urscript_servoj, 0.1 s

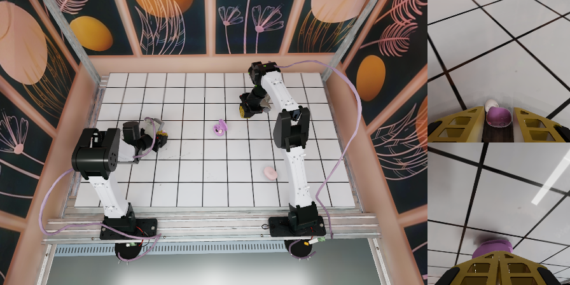R joints 12 146 141 -88 -23 82, 449 -137 79, -14 36 -92, -94 -34 1, 0. L joints -1 110 34 39 31 20, 401 217 18, 68 -51 -52, -59 -80 1, 20. Camera -164 1 953, 48 -1 -88, -2 -100 0
servoj([0.2136, 2.5473, 2.4616, -1.5397, -0.3962, 1.4329]) # right
rq_move(255) # right
servoj([-0.0211, 1.9275, 0.5972, 0.6875, 0.5325, 0.3434]) # left
rq_move(200) # left

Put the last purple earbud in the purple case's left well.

servoj([-0.0212, 1.8889, 0.6020, 0.6450, 0.5323, 0.3430]) # left
rq_move(211) # left
